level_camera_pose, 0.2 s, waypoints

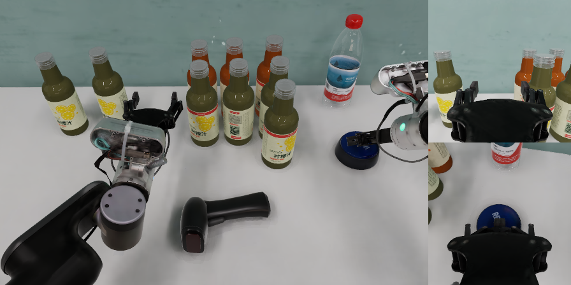R 279 529 489, -10 77 63, 99 0 15, 0. L -130 429 510, 6 1 100, 100 0 -6, 66. Camera 588, -3 73 68, 100 4 0
R570632372490577563599500515000 L467607377506501600600500494066

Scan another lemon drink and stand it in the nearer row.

R570632372490577564599501515000 L461606380508499600600500492066
